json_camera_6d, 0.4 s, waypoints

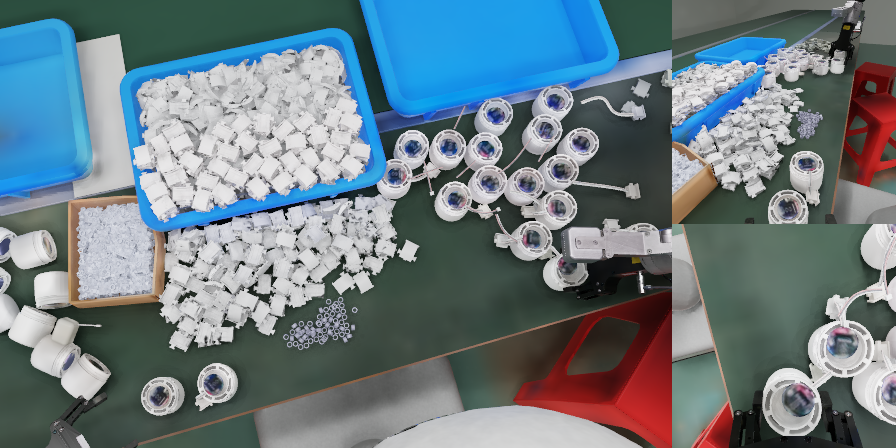R 360 68 912, -42 21 88, 1 -97 24, 54. L -299 269 805, 71 -44 55, 62 76 -19, 69. Camera 952, 0 -25 -97
{"right": {"position": [0.360, 0.068, 0.912], "rotation": [-0.908, -0.110, -0.403, 0.011, -0.971, 0.239], "gripper": 0.054}, "left": {"position": [-0.299, 0.269, 0.805], "rotation": [0.334, -0.473, -0.815, 0.616, 0.765, -0.191], "gripper": 0.069}}

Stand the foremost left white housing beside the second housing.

{"right": {"position": [0.361, 0.068, 0.904], "rotation": [-0.909, -0.107, -0.403, 0.006, -0.970, 0.244], "gripper": 0.013}, "left": {"position": [-0.299, 0.269, 0.805], "rotation": [0.334, -0.475, -0.814, 0.619, 0.762, -0.191], "gripper": 0.069}}
